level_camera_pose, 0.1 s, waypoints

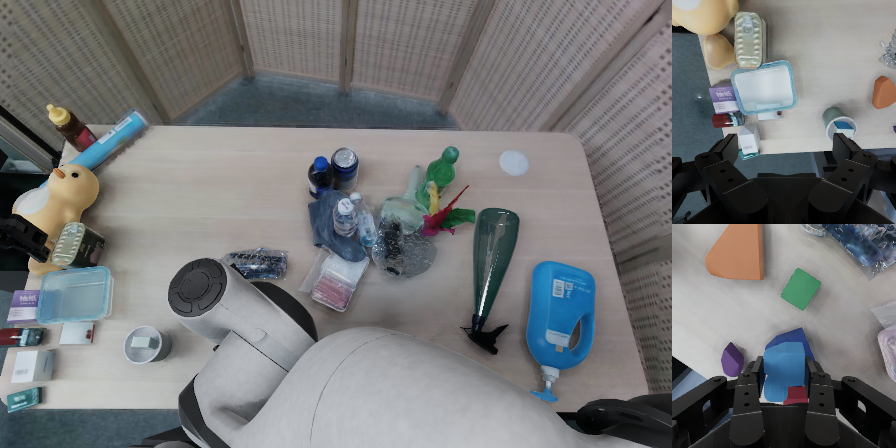R -124 759 71, 6 100 -7, 76 0 65, 34. L -467 574 171, -1 98 -17, 100 0 -6, 85. Camera 854, 2 93 36, 100 -2 0
R469690268506600493576500565034 L383644293499598483600500494085

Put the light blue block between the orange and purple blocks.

R450694264506599492578500563000 L383644293499598483600500493085
